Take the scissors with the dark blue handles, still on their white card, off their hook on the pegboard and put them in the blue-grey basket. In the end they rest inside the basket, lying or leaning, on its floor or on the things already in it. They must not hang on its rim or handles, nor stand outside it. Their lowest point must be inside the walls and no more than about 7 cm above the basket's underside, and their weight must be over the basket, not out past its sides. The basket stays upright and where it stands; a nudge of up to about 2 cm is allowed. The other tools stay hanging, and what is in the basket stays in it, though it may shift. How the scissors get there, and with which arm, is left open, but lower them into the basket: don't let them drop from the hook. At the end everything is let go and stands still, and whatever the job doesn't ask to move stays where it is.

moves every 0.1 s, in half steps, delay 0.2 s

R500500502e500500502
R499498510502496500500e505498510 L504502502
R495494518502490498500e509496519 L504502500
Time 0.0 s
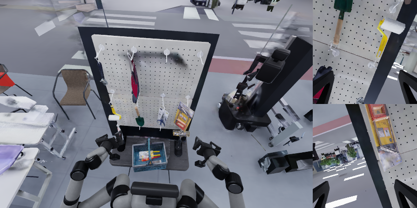C547 R574675347506535594407469517089e601720255 L446675357510536593407536496089e405721269

R492488527504486498500e514492529
R486486533504482496500e519488539
R481484540506476494500e521484545
R475482542506474494500e522480551
R471480542504472494500e522474555
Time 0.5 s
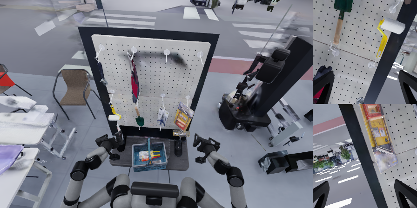C547 R573674355495533594405469506089e604719261 L446675357510536593407536496089e405721269

R467480543503470490500e522468557
R463482541501470488500e520462557
R461484539501470488500e518458555
R456488533499468486500e516456553
R456492529497470484500e514452549
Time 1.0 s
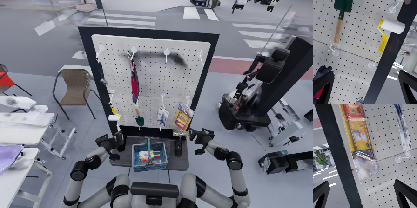C547 R564673367473535590405475481089e609712274 L446675357510536593407536496089e405721269

R456494523497472484500e511450545
R457498517495472484500e509450539
R463502511493474484500e507450534
R468502506493478484500e504450528
R474504502493480484500e502456522
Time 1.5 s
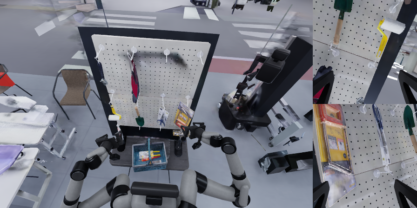C547 R553675373456545578410483459089e611702285 L446675357510536593407536496089e405721269

R478506500493484486500e501460518
R486504499495488488500e501468512
R492504497495490490500e501474508
R496502498498494494500e500484504
Re500490502
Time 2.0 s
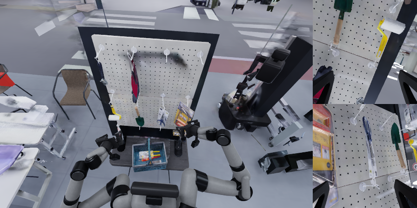C547 R546678373451554568415489448089e612694290 L446675357510536593407536496089e405721269

hold
hold
hold
hold
hold
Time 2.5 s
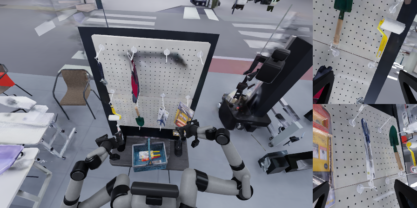C547 R546677374451554568416490447089e612692290 L446675357510536593407536496089e405721269

hold
hold
R482502521500490496460
R461504545499480492460
R450492552503478492469
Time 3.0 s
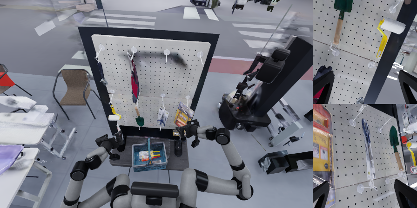C547 R545680375450556565417490444074e611691293 L446675357510536593407536496089e405721269

R446474552509478491490
R442478552508476493500
R437486549506474494500
R437490545504480498500e455494568
R437494541502488500500e465476543
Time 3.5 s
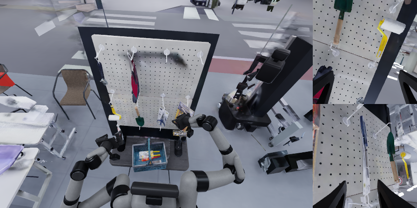C547 R535681390444561556429499430042e604685308 L446675357510536593407536496089e405721269

R455488537504496502500
R460486531506498504500
R465496521
R471498520e489482509
R483492513502500502460e494478500
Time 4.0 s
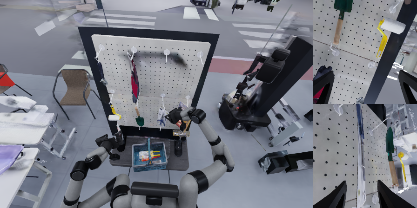C547 R524682398442562552433499426042e596684318 L446675357510536593407536496089e405721269

R494488504504500502460
R502490502502500502474
R498494500502500502495
R496494502
R496496502
